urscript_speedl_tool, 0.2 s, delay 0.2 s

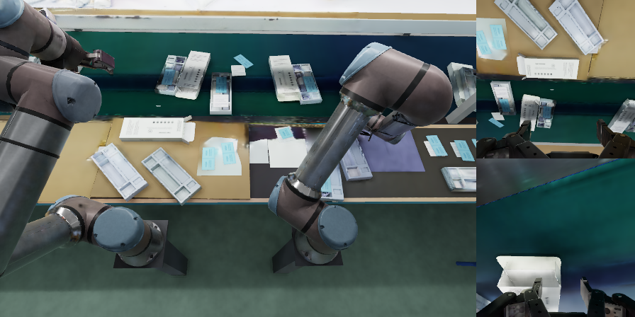R 573 884 868, 21 71 67, -95 0 30, 56. L -380 494 545, -1 86 50, -100 1 -4, 88. Camera 930, 2 87 49, 100 -2 0

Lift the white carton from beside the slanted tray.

speedl(in_tool([0.000, 0.001, 0.043, 0.00, 0.00, 0.00]), a=5) # right
rq_move(147) # right
speedl(in_tool([0.000, 0.000, 0.000, 0.00, 0.00, 0.00]), a=5) # left
rq_move(0) # left
